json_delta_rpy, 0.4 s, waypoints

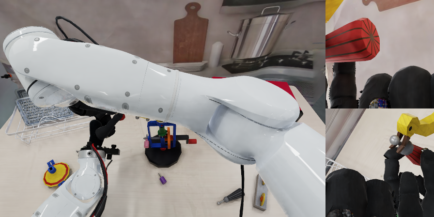R 450 147 352, 23 -70 -67, -59 -65 47, 56, tips -26 -119 198, -19 -198 197, -4 -127 90, 6 -125 86, 10 -127 69. L 495 148 276, 30 -82 50, 94 34 -1, 18, tips -20 146 188, -17 165 179, -11 134 94, -1 132 80, 10 126 67. Camera 95 -10 697, 69 2 -72, 0 -100 -3

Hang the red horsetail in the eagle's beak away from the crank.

{"right": {"position": {"x": 0.1, "y": 0.1, "z": 0.1}, "rotation": {"roll": 0.0, "pitch": -0.1, "yaw": 0.0}, "grip": 0.62, "thumb": {"thumb_x": -0.1, "thumb_y": 0.2, "thumb_z": 0.0}, "index": {"index_x": -0.2, "index_y": -0.2, "index_z": 0.0}, "middle": {"middle_x": -0.1, "middle_y": 0.0, "middle_z": -0.1}, "ring": {"ring_x": -0.1, "ring_y": 0.0, "ring_z": -0.1}}, "left": {"position": {"x": 0.5, "y": -0.4, "z": -7.4}, "rotation": {"roll": 0.0, "pitch": -0.1, "yaw": 0.0}, "grip": 0.00, "thumb": {"thumb_x": -0.1, "thumb_y": 0.0, "thumb_z": 0.0}, "index": {"index_x": -0.1, "index_y": 0.1, "index_z": 0.1}, "ring": {"ring_x": -0.1, "ring_y": 0.1, "ring_z": -0.2}}}
